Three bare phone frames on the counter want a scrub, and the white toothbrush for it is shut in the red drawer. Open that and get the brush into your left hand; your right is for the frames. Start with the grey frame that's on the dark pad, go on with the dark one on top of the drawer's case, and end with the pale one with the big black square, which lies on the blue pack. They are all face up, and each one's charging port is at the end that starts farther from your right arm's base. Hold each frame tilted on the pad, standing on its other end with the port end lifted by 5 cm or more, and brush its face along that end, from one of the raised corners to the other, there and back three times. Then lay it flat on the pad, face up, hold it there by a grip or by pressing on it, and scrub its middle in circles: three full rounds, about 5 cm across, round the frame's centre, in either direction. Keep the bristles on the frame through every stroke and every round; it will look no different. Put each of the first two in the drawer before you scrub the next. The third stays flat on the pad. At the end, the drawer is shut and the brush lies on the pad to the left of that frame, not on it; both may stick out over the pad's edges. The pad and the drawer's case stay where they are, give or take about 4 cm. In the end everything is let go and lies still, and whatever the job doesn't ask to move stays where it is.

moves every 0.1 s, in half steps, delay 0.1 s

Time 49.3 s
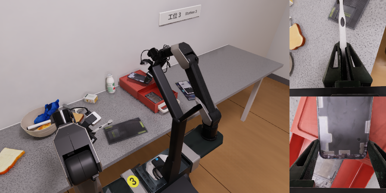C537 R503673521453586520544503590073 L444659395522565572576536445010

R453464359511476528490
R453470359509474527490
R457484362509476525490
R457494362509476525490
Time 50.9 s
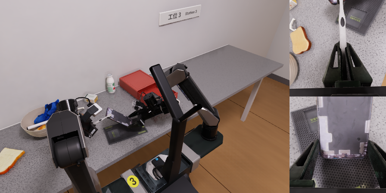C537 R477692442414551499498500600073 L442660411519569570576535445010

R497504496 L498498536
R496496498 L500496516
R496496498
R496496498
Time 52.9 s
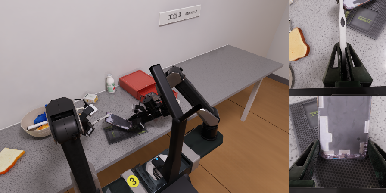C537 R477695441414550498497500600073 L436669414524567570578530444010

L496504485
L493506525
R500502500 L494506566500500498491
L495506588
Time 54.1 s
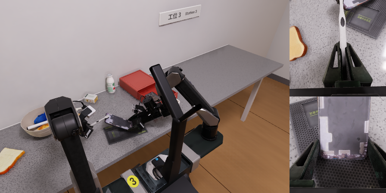C537 R477695441413550498498500600073 L435671414527567570579526444010

L496502487
L495504524500498498491
L494504564
L495506588500502498491
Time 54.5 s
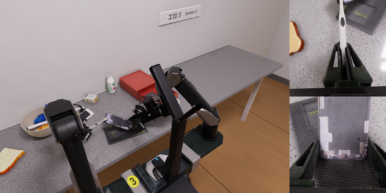C537 R477695441414550498498500600073 L434672414527566570580525445010

L496504580
L496504560500502498491
L499502512
R500500500 L499502474
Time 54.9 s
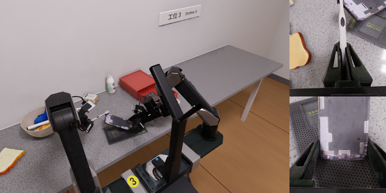C537 R477695441414550499498500600073 L434672426529566570580524445010

L501502432500500498491
L499502411
R500502500 L498502421
L498502439500496498491
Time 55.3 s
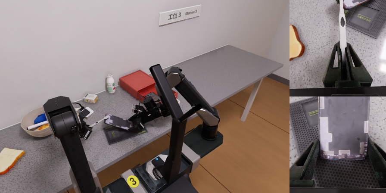C537 R477695441413550498498500600073 L434673412530565569580523444010

L496504485
L493504523500498498491
L494504564
L495504588500502498491
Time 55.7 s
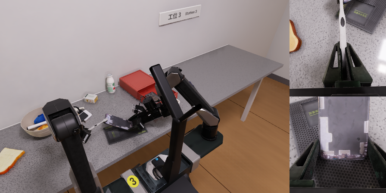C537 R477695441413550499498500600073 L434674413530565570581522445010

L496504580
L496504560
R500502500 L499504512502500498491
L501502474
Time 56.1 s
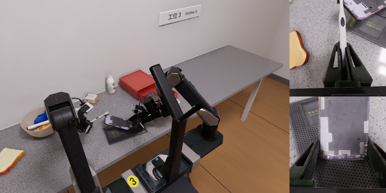C537 R477695441413550499498500600073 L433674426531565570581521445010

R500492500501500492490 L506494467
R500480500500500484490 L508482481
R522476499502500472490 L526476487498500498491
R540470499502500468490 L542474485497502496491
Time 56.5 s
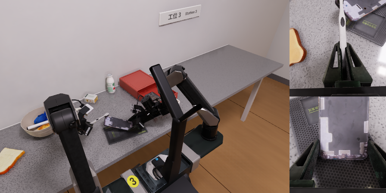C537 R478696441419559498497500600073 L434673421531565570581520445010

R557470497502500468490 L570482487493504491491
R567474498502502468490 L588494487489504489491
R546480500504502470490 L598502486489506489491
R526488499503500472490 L598504486490506487491
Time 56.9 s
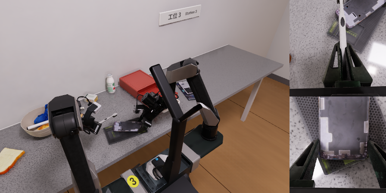C537 R492697440440580498498501600073 L448671419536567565582510444010

R504498500503500476490 L594508488490508487491
R502512500501500474490 L590512489488508486491
R502518500500500482509 L561526494489506489491
R502520498501500490500 L536542499493506491491
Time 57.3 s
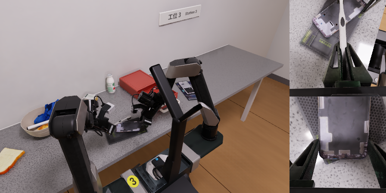C537 R493696440453588499497500600074 L465673417544568558581497442010

R502512500 L514552500491502493491
R502506500 L504550499491502495491
R502502500500500498490 L500538500495500495491
L500530500497500496491
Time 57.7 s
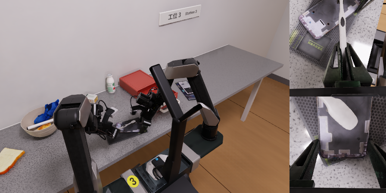C537 R493698440455589499497499600073 L468682418548569554580491441010

L498516500
L498508500
hold
hold
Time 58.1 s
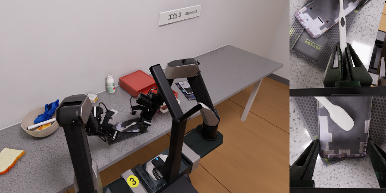C537 R493698440455589499497499600073 L468684418549569553580489441010

hold
L500512498
L500526498498498498491
L500534496
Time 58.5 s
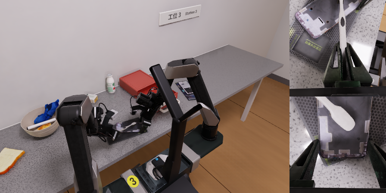C537 R493698440455589499497499600073 L468686418549568554580489441010

L500532496
L493516477498500502491
L483504458
L467500456494500501491
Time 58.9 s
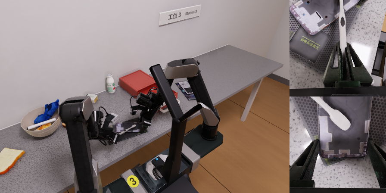C537 R493698440455589500497499600073 L468689416550568554580488441010

L454500468494500501491
L444502493496498503491
L442504511498496504491
L454502530
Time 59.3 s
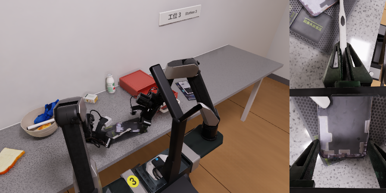C537 R493698440455590500497499600073 L460690411550570551579488440010

L466502544496498501491
L490500551
L505502553498498504491
L531502538
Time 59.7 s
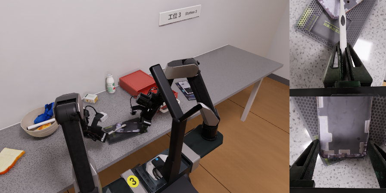C537 R493698440455590500497499600073 L455690419548572551580488442010

L547500528
L556498505500504502491
L556498491498504504491
L546498470
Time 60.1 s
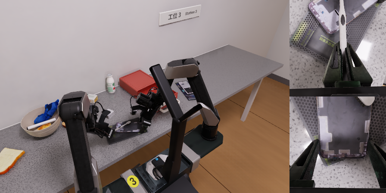C537 R493698440455590500498499600073 L464690423546574549581487443010

L534500456
L508500449498502502491
L493498447
L471496460
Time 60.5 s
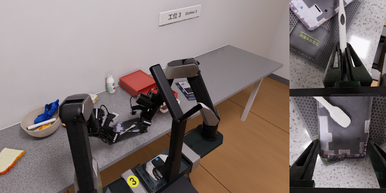C537 R493698440455590500498499600073 L467690414546575547580488441010

L453494470498500502491
L444498493
L444502513498496504491
L456500533
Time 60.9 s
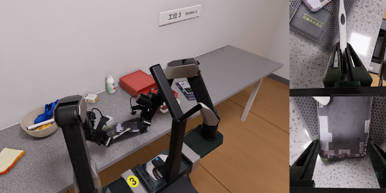C537 R493698440455590500498499600073 L458690411545576546580488441010

L468500544
L490500551498500502491
L508502551
L533500540498502502491
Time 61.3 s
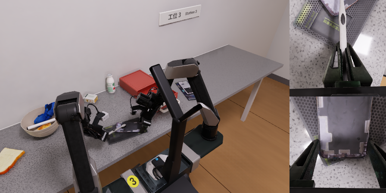C537 R493698440455590500498499600073 L454690419545577546580488442010

L547500526
L556498505498504502491
L556498491
L544500469498502502491
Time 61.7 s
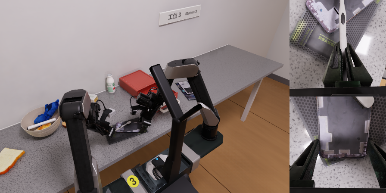C537 R493698440455590500498499600073 L464690423544578544581487442010

L534500454
L510498449498502504491
L492498449
L469498460
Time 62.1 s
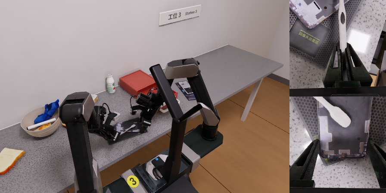C537 R493698440455590500498499600073 L467690415544579542580487442010

L453498470498500502491
L447500491
L444500509
L456498533498498502491
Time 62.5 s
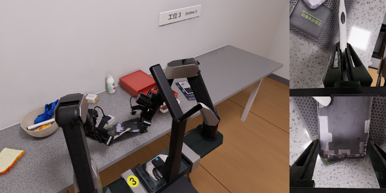C537 R493698440455590500498499600073 L459690411543580541580488441010

L466498544
L490500551500500504491
L508502551
L533502538498502502491
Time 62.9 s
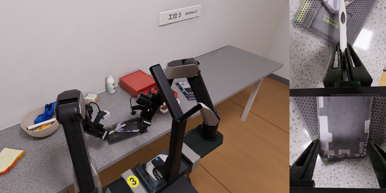C537 R493698440455590500498499600073 L455690420541581541581488442010

L547500528
L554498507498502502491
L556498491
L546498470498504502491
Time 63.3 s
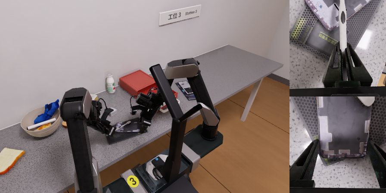C537 R493698440455590500498499600073 L464690423541583539581487443010

L534500456
L508498451
L493498447498502504491
L471498458
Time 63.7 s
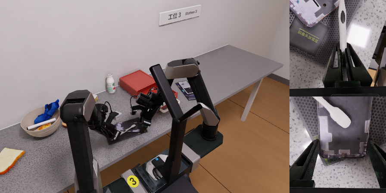C537 R493698440455590500498499600073 L467691415541583537580487441010

L453498472
L444500493498498502491
L444500509
L456498533498498502491
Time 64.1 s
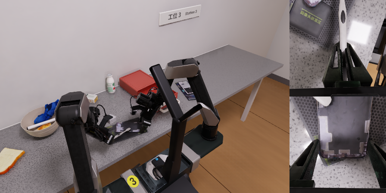C537 R493698440455590500498499600073 L458690411539585536580488440010

L468498542
L484480530
L493464511
L488438484507500511491
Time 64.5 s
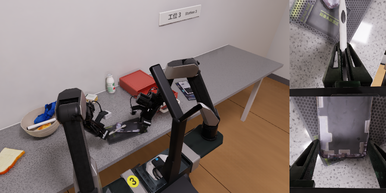C537 R493698440455590500498499600073 L454688416539586534580486442010

L480420467513498522491
L469408442522498535491
L464408421525500541491
L466412417523500539491
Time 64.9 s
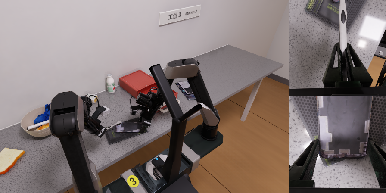C537 R493698440455590500498499600073 L449675408523588542581507442010

L469418424524500537491
L476442447519498527491
L486462464512498516491
L492484483503500506491
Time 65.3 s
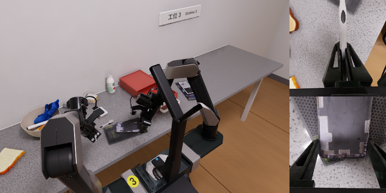C537 R493698440455590500498499600073 L444661395504584554577532445010

L497494494
L498496500
L498498500
hold
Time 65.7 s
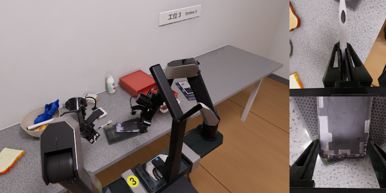C537 R493698440455590500498499600073 L443660394502584554577533445010

R498478500
R500456500
R512426518497514496490
R512396536497530496490
R515392560495544493490
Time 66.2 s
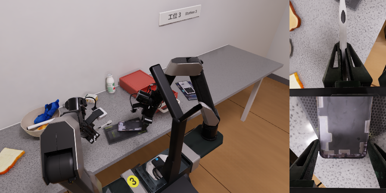C537 R497692441463593500503501600073 L443660394502584554576533445010

R523404573493552489490
R532416583494556485490
R534422583494556485490
R545428592494556485490
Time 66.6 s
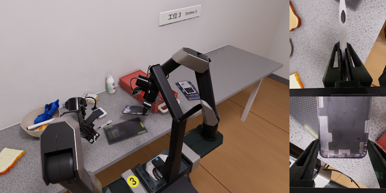C537 R503676453475597506538504592073 L443660394502584554576534445010

R558434600494556483490
R578456604496546487490
R590476604497536490490
R604492600495532491490
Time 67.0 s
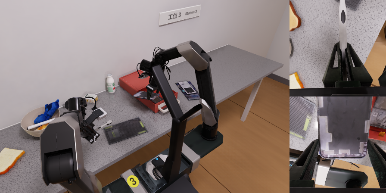C537 R517666473490599508567501574073 L443660394502584554576534445010

R607496598497528494490
R571528577500522496490
R536560553500516498490
R499576538500506500490
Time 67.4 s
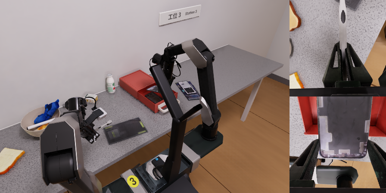C537 R530669488494599508576499565073 L443660394502584554576534445010

R483578536500502500490
R485576522505502505490
R497576508511502509490
R507560495507500505490
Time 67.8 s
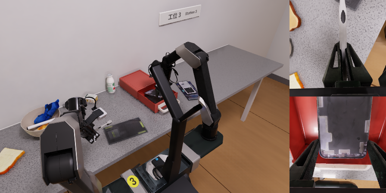C537 R527683494490599512577500564073 L443660394502584554576534445010

R509544491
R507536493
R509538491
R511528491496500498515
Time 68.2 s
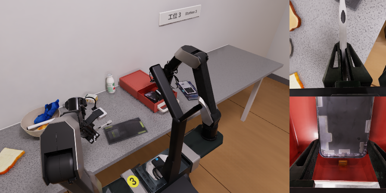C537 R527691494487598516577500564073 L443660394502584554576534445010

R509516493497500496515
R504504497498502498511
hold
hold
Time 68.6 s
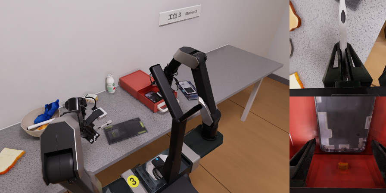C537 R528694492489598514577500564087 L443660394502584554576534445010

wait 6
R500478500
R500454500
R495414505502500502505
R493388507503500504505
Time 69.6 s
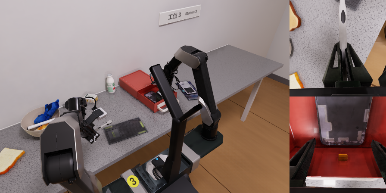C537 R529689491491599511577499564088 L443660394502584554576534445010

R518386520509504507505
R542396532511510507500
R584436551515520510500
R610470568519526512500
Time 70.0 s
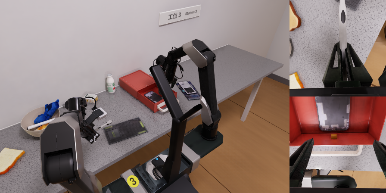C537 R536669497488598518580499560094 L443660394502584554576534445010

R634494571517534510500
R638500570517536508500
R634518569517534508500
R631534567515532508500
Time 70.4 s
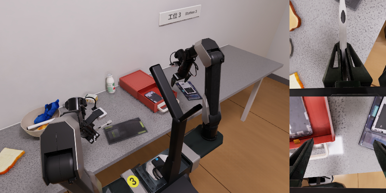C537 R556670508486595529589498546094 L443660394502584554576534445010

R624560560511528505500
R616580557507526505500
R588574537501520504500
R564560522498514502500
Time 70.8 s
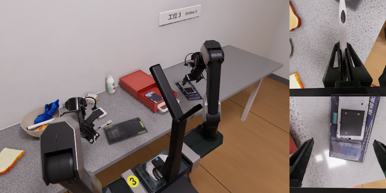C537 R577679521488590541595498532094 L443660394502584554576534445010

R533534510498508502500
R514516504
R504506500
hold
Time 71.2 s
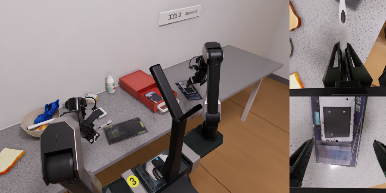C537 R583684523489590541596499527094 L443660394502584554576534445010

hold
hold
R494518503
R487534506
R481552506
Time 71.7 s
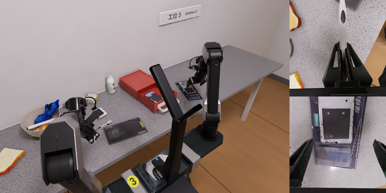C537 R583686524489590542596499527094 L443660394502584554576534445010

R479562505
R486554500
R492542497
R496530498
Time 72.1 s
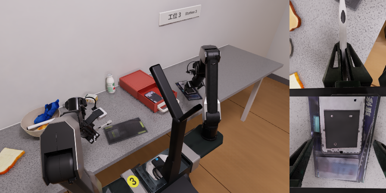C537 R580695525488590542596500527094 L443660394502584554576534445010

R498524498
R498514498498498500460
R500506498498498500460
R500502500500500498460
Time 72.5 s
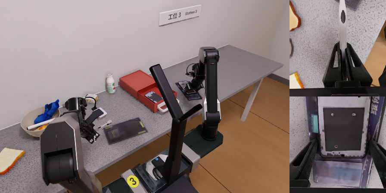C537 R580698525488590541596500528073 L443660394502584554576534445010

R500502500500500498460
R500502498500500498460
R500502498498500500460
hold
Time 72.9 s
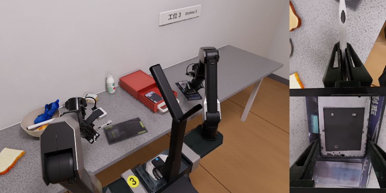C537 R580698525488590542596500527073 L443660394502584554576534445010

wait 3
R500482500
R500462500
R495426495502498500490
R486394496508494501490
